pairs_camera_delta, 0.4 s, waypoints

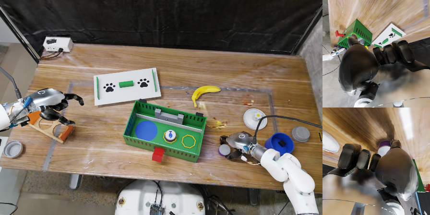R 289 193 1049, -17 48 86, 20 87 -45, 48, tips -32 -133 241, -30 -193 242, -7 -144 142, 13 -146 137, 32 -150 128. L -321 24 872, 49 50 72, 23 -87 45, 69, tips -41 130 234, -42 212 235, -12 153 144, 5 159 133, 24 162 123. Camera 1038, 0 -46 -89

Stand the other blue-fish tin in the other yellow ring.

R: position x=+0 y=-16 z=-31 rotation rx=+0.4 ry=+0.3 rz=+0.5 grip=-48 thumb thumb_x=+0 thumb_y=+0 thumb_z=+0 index index_x=+0 index_y=+0 index_z=+0 | L: position x=+40 y=-5 z=-9 rotation rx=+5.4 ry=+3.6 rz=-0.5 grip=+3 thumb thumb_x=+0 thumb_y=+0 thumb_z=+0 index index_x=+0 index_y=+0 index_z=+0
